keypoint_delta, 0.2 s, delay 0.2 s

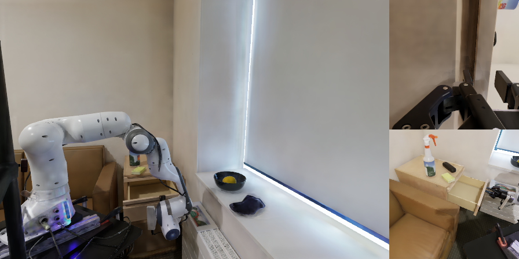R -205 619 1149, -33 0 94, 0 -100 0, 36. Camera 542, 0 14 99, 100 -2 0

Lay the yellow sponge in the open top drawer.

R494400508509569474497575505
